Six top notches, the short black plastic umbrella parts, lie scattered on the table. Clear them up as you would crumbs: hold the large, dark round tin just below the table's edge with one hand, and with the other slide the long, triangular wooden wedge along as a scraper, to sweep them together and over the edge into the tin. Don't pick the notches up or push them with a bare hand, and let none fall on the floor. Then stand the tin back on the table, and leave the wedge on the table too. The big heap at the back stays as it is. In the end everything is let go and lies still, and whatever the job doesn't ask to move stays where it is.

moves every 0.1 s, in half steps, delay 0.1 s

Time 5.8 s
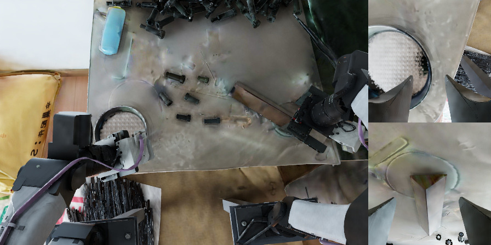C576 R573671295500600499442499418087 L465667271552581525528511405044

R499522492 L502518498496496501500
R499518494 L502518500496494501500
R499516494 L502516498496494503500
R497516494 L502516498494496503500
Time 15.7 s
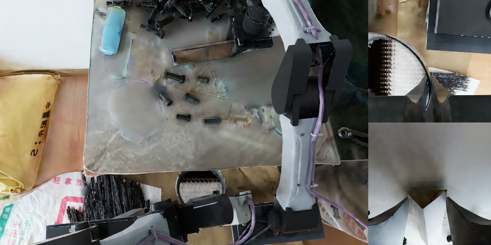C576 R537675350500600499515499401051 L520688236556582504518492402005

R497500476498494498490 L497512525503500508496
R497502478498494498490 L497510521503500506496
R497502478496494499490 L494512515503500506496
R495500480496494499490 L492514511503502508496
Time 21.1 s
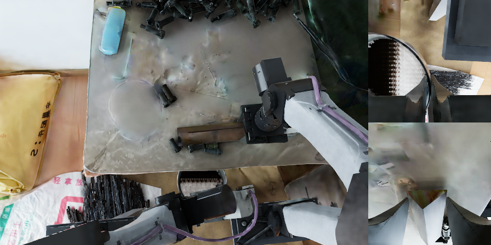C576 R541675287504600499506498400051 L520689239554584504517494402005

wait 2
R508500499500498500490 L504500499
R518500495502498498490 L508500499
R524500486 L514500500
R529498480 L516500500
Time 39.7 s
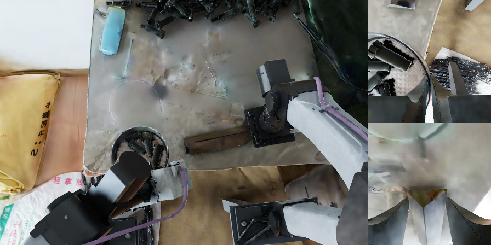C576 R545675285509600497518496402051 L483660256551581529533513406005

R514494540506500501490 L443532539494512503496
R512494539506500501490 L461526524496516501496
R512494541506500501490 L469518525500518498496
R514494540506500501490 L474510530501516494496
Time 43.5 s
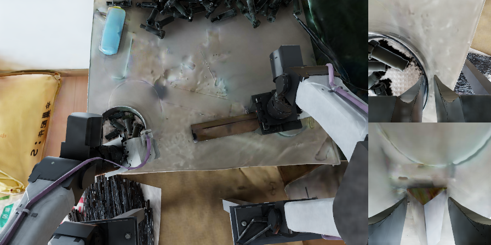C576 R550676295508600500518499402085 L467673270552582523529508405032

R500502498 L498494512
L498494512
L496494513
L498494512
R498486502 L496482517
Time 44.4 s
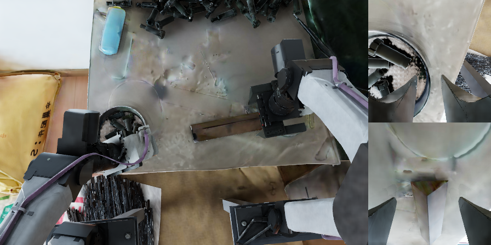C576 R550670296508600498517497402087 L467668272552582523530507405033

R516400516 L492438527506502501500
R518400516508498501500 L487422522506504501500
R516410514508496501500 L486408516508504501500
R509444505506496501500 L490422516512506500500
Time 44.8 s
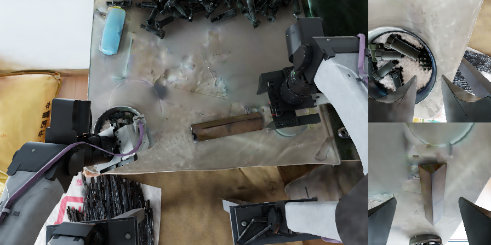C576 R553656298508600498515497401087 L464659273551584521532504405033

R504470501504496501500 L496442517514506500500
R499484496 L499460510510506499500
R499486496 L499466506508504499500
R500486498 L499464508508504499500
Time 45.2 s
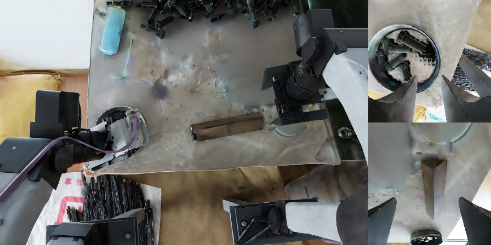C576 R554654299508600499516498401087 L463653274551583522531506405033

R498486498 L499464508508504499500
R498488498 L501468510510504499500
R498490498 L503476508510504499500
R498494498 L503478506508504499500
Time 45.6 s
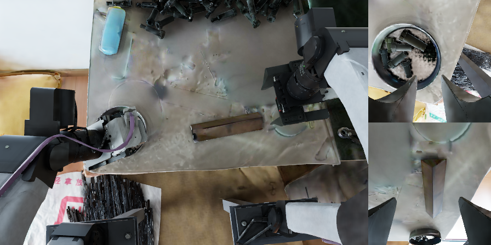C576 R554652298508600500517499401087 L463651274551583523531507405033

L503480506508504499500
L503480506508504499500
L503480506508504499500
L503484506506504499500
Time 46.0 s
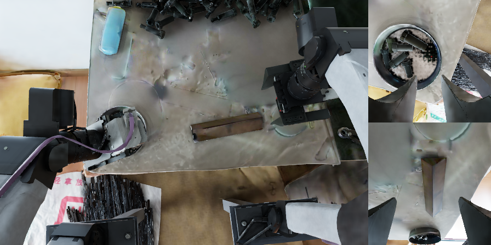C576 R554652298507600500517499401087 L463650274551583524531508405033

L503490504
hold
hold
hold
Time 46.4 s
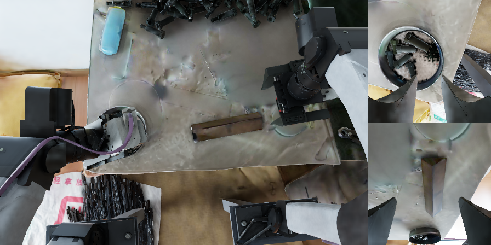C576 R554652298507600500517499401087 L463649275551582525530510405033

hold
hold
hold
hold
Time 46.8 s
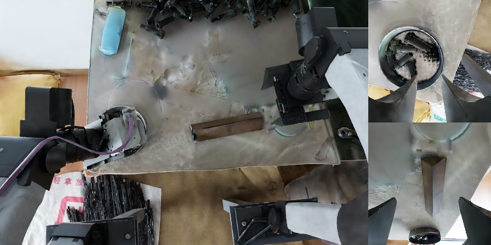C576 R554652298507600500517499401087 L463648275551582525529510405033

hold
hold
hold
hold
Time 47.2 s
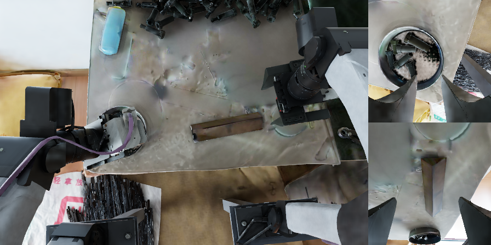C576 R554652298507600500517499401087 L463648275551582525529510405033

hold
hold
hold
hold
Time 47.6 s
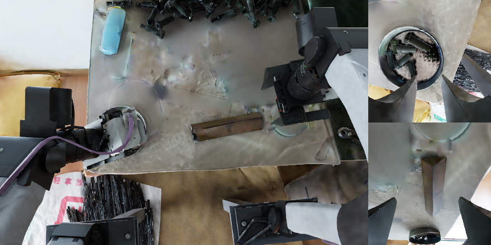C576 R554652298507600500517499401087 L463648275551582525529510405033

done
